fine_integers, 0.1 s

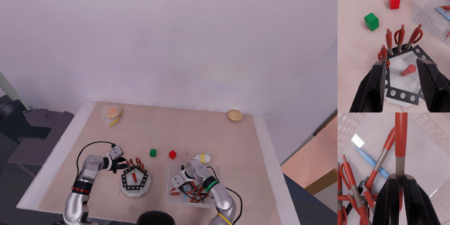R 321 -89 79, -7 23 -97, 80 59 9, 7. L 360 194 187, 40 -64 -66, -79 -60 10, 35. Camera -46 -31 991, 68 3 -73, 6 -100 1
32112,-8913,7860,-13233,-26533,-2681,697,36010,19421,18698,22751,-10669,9626,3461

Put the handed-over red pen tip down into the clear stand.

32392,-7434,9487,-14559,-24805,-4497,0,35284,16819,19474,21416,-9639,10337,3652
